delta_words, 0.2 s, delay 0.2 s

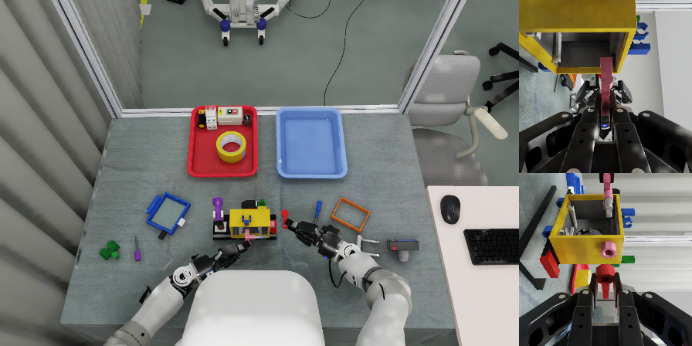R 96 1169 480, -87 1 50, 0 -100 1, 21. L -38 1167 409, 86 -1 51, -1 -100 -1, 10. Camera 1292, 0 87 49, 100 0 0

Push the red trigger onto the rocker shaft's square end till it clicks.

R up 4 away 2 tipaway 0 close 21 L right 0 tipaway 0 close 10
